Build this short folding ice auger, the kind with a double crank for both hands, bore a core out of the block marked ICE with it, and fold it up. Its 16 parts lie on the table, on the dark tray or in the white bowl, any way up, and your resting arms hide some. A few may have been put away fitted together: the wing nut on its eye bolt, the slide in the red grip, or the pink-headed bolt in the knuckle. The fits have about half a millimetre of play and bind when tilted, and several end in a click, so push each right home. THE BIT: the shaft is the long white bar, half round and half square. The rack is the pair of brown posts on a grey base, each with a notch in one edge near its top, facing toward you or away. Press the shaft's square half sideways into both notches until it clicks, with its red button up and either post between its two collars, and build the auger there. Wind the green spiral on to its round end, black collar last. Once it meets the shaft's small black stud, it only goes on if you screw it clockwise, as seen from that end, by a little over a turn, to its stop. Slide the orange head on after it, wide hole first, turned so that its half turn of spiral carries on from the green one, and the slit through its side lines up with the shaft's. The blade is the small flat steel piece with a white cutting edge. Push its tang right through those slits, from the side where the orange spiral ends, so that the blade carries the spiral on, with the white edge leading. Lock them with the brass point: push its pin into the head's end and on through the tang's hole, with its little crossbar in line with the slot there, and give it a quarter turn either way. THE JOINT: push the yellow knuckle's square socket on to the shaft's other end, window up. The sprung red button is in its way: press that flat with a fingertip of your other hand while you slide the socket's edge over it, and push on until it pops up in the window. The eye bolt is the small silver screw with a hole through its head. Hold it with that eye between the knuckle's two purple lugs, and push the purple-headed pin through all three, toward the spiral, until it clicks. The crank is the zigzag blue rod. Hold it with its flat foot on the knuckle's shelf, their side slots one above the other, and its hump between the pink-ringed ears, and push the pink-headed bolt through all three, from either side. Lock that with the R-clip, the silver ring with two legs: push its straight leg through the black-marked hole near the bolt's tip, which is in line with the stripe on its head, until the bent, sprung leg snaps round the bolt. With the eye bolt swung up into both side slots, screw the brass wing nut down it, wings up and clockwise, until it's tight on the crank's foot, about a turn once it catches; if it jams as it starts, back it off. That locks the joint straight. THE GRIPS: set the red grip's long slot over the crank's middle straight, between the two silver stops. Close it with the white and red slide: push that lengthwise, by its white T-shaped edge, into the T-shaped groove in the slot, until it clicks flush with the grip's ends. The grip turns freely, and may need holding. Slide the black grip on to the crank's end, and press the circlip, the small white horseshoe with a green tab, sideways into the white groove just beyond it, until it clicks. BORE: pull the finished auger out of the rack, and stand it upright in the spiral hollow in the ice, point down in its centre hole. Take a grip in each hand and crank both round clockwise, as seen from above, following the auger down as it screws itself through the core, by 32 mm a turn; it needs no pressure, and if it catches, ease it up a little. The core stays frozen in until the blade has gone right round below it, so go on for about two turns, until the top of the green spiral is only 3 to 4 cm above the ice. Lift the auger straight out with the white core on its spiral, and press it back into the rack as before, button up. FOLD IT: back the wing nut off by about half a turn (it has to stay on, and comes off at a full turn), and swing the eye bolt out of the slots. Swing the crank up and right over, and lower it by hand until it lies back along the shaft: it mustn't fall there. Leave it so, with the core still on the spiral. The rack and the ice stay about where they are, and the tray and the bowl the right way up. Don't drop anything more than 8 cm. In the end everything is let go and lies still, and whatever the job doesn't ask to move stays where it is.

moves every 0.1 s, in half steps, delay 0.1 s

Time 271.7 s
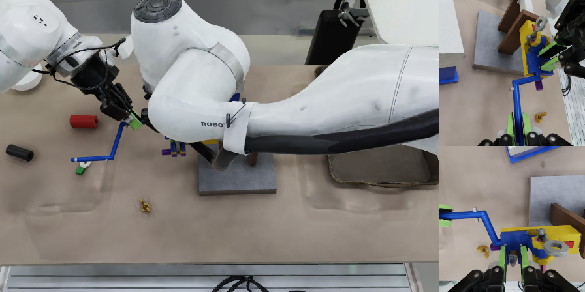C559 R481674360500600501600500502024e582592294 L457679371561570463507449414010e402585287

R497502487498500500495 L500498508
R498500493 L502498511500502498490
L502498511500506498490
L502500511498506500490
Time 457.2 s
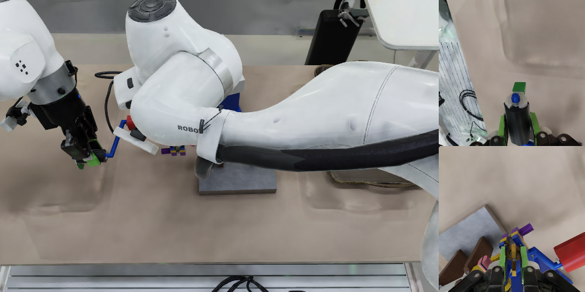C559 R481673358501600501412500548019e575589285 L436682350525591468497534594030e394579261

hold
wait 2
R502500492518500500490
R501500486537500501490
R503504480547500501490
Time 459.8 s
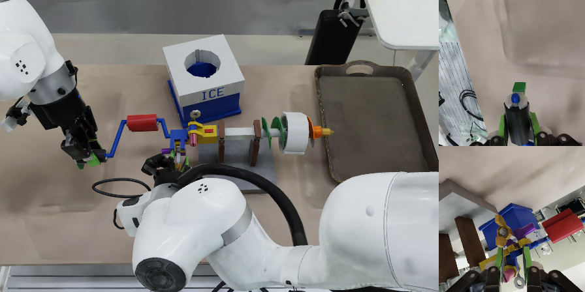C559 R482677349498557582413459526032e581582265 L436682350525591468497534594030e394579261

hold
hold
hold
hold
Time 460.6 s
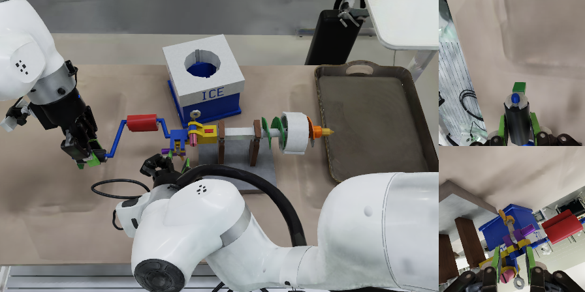C559 R481678349498557582413459526034e581582265 L436682350525591468497534594030e394579261

hold
hold
hold
hold
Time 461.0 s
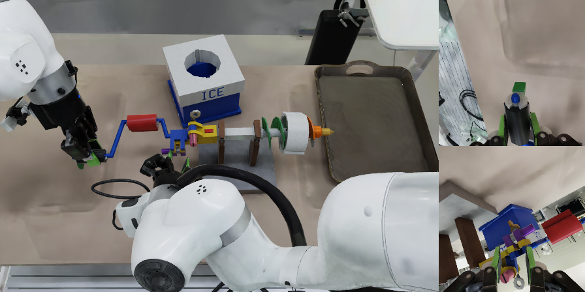C559 R481678349498557582413459526034e581582265 L436682350525591468497534594030e394579261

hold
hold
hold
hold
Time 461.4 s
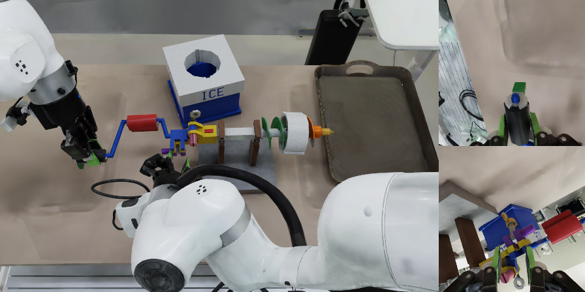C559 R481678349498557582413459526034e581582265 L436682350525591468497534594030e394579261

hold
hold
hold
hold
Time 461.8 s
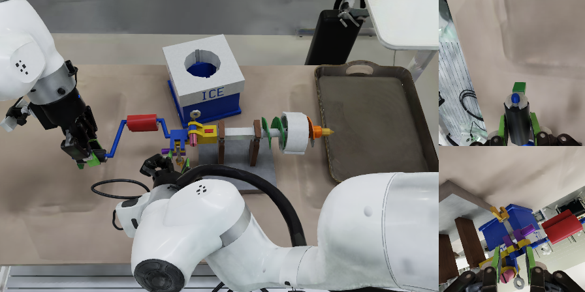C559 R481678349498557582413459526034e581582265 L436682350525591468497534594030e394579261

hold
hold
hold
hold
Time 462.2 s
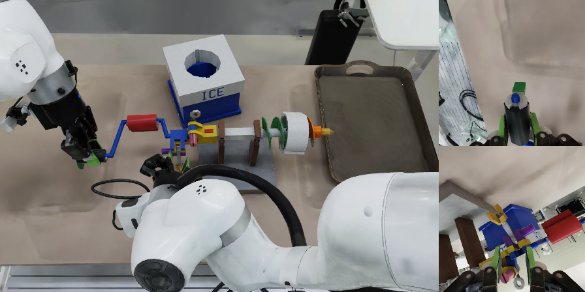C559 R481678349498557582413459526034e581582265 L436682350525591468497534594030e394579261

hold
hold
hold
hold
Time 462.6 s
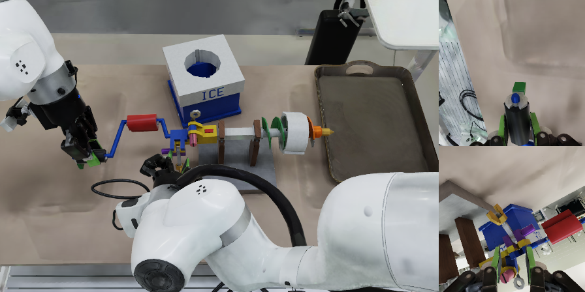C559 R481678349498557582413459526034e581582265 L436682350525591468497534594030e394579261

hold
hold
hold
hold
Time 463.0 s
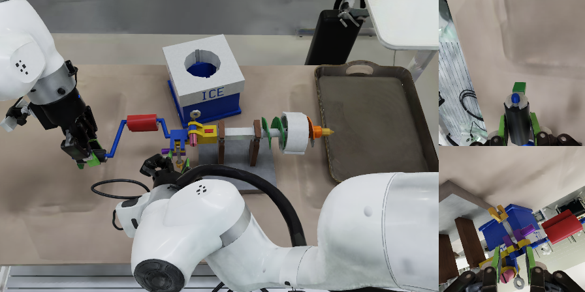C559 R481678349498557582413459526034e581582264 L436682350525591468497534594030e394579261

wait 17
R502482476
R503464451
R524450461494514509500
R542454489486526515500
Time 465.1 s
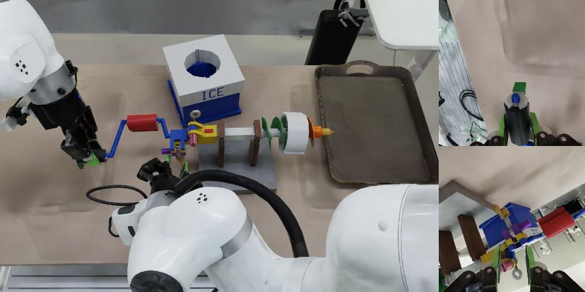C559 R482673343499557582414458528034e584581261 L436682350525591468497534594030e394579261

R552458525480534522500
R554458532479540526500
R557454530477540525500 L498480500500500510490
R555454530477540525500 L496458499499500522490
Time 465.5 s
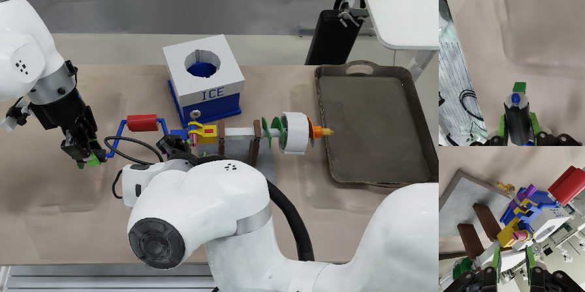C559 R493663348509568573434450555034e590580256 L436681350524592468497534594030e394579261

R555454530477540525500 L496440499503502532490
R557454530479540526500 L498440501507502532490
R555454528479540526500 L505428503525506541490
R555454530477540525500 L510412502540512549490
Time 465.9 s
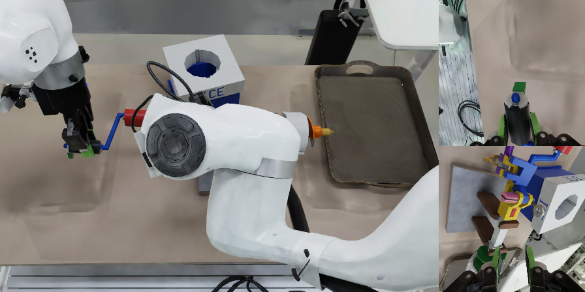C559 R506652356515582556470450581034e595579254 L435668351498597475491524597030e394579256

R555454530477540525500 L523404499547518552490
R553454529477540527500 L526412502543520552490
R560460525479540528500 L535420508539524553490
R563466521479540528500 L544418506537528552490
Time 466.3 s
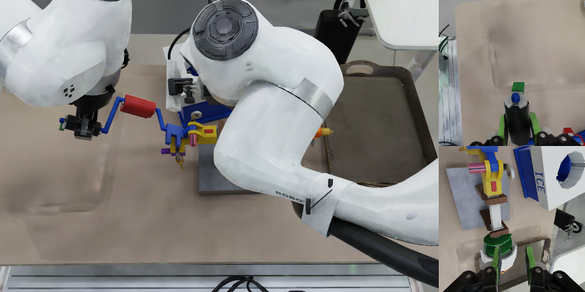C559 R517644362513591540502460592034e597579255 L440650351464593508502492600030e395579248

R572480515479540526500 L552422506535532552490
R580486511477540527500 L558428508531534553490
R587496505479540528500 L566436508527538552490
R590500503479540528500 L572438509525542551490
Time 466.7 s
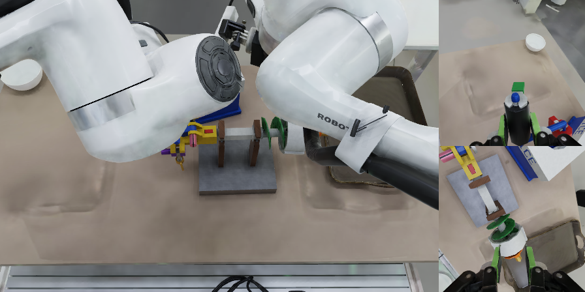C559 R536640366502598520542481589034e602579253 L454632352438563546538474589030e401579248

R590504501479540528500 L579446507521544550490
R590502503479540528500 L581454507516544551490
R590502503481540528500 L586464510511548550490
R588502501481540528500 L590470509507550549490
